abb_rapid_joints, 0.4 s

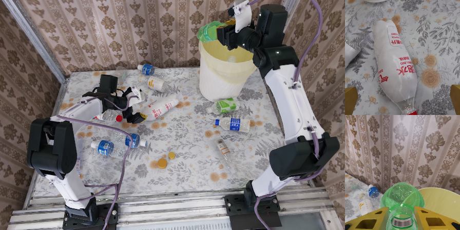R joints 3 92 106 -27 -22 -12, 474 -211 454, 88 43 -21, 46 -88 12, 23. L joints -17 105 74 -25 38 58, 408 102 132, 27 -70 -66, -96 -19 -19, 92. Camera -117 -11 860, 54 -2 -84, -7 -100 -2
T_ROB_R: MoveAbsJ [3.0,92.5,106.2,-26.8,-21.8,-12.1], vmax, fine, tool0;
T_ROB_R: g_MoveTo 23.0;
T_ROB_L: MoveAbsJ [-16.9,104.7,73.5,-24.9,37.8,58.0], vmax, fine, tool0;
T_ROB_L: g_MoveTo 91.9;

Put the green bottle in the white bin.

T_ROB_R: MoveAbsJ [-0.9,102.1,116.8,-37.0,-16.4,-14.9], vmax, fine, tool0;
T_ROB_R: g_MoveTo 0.0;
T_ROB_L: MoveAbsJ [-21.2,108.7,82.3,-29.4,29.1,51.3], vmax, fine, tool0;
T_ROB_L: g_MoveTo 93.0;
